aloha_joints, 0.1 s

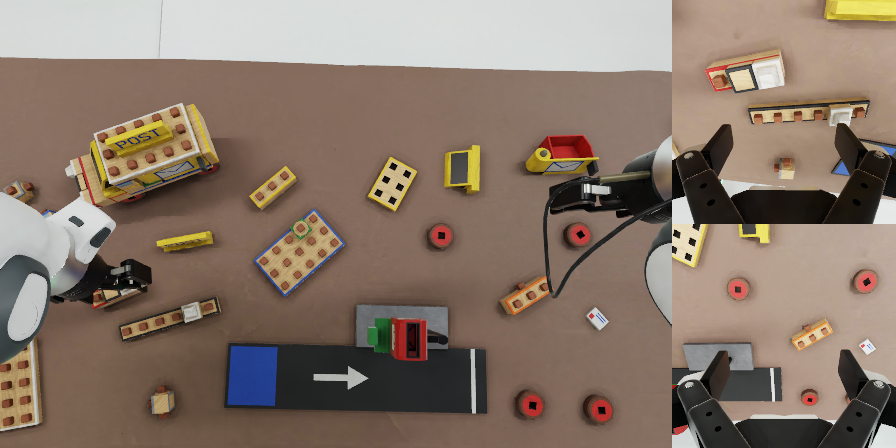R joints 2 -1 4 -98 2 98 10, 558 -332 320, 1 3 -100, -5 -100 -3, 87. L joints -6 -4 -2 -129 -4 113 -14, 447 362 123, -23 -4 -97, 21 -98 -1, 88. Camera 450 10 878, 15 -2 -99, 0 -100 2
[-0.097, -0.070, -0.040, -2.251, -0.074, 1.965, -0.253, 1.00, 0.038, -0.011, 0.063, -1.713, 0.031, 1.718, 0.173, 0.99]

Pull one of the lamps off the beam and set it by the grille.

[-0.095, -0.134, -0.038, -2.407, -0.106, 2.059, -0.291, 1.00, 0.038, -0.011, 0.063, -1.713, 0.031, 1.718, 0.173, 1.00]
